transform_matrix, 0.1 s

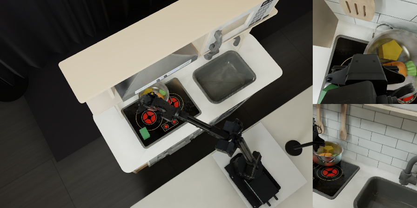R 433 216 50, 39 10 -92, 21 -98 -2, 9. Camera 169 348 953, 25 -18 -95, -58 -82 1
matrix: 0.899 0.208 0.387 0.433 0.183 -0.978 0.101 0.216 0.399 -0.020 -0.917 0.050; gripper: 0.009

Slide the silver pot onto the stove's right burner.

matrix: 0.897 0.164 0.411 0.423 0.189 -0.982 -0.020 0.205 0.400 0.095 -0.912 0.069; gripper: 0.000
